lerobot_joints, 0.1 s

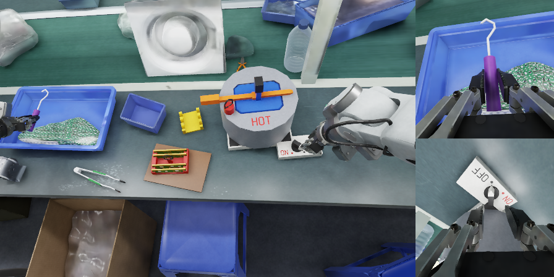R joints -99 -71 52 107 -59 28 8, 504 -118 100, 28 21 -94, -79 61 -9, 34. L joints 117 22 -43 -48 -103 13 36, 577 746 97, 69 3 -73, -1 -100 -6, 18. Camera 141 34 850, 44 15 -89, 8 -99 -12
{"right_j1.pos": -99.5, "right_j2.pos": -70.9, "right_j3.pos": 51.6, "right_j4.pos": 106.5, "right_j5.pos": -58.9, "right_j6.pos": 27.6, "right_j7.pos": 8.1, "right_grip.pos": 34, "left_j1.pos": 116.6, "left_j2.pos": 22.0, "left_j3.pos": -42.6, "left_j4.pos": -48.0, "left_j5.pos": -103.2, "left_j6.pos": 13.1, "left_j7.pos": 35.5, "left_grip.pos": 18}

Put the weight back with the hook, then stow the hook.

{"right_j1.pos": -99.5, "right_j2.pos": -70.9, "right_j3.pos": 51.6, "right_j4.pos": 106.5, "right_j5.pos": -58.9, "right_j6.pos": 27.6, "right_j7.pos": 8.1, "right_grip.pos": 34, "left_j1.pos": 126.8, "left_j2.pos": 23.7, "left_j3.pos": -45.6, "left_j4.pos": -42.9, "left_j5.pos": -108.2, "left_j6.pos": 10.9, "left_j7.pos": 36.5, "left_grip.pos": 0}
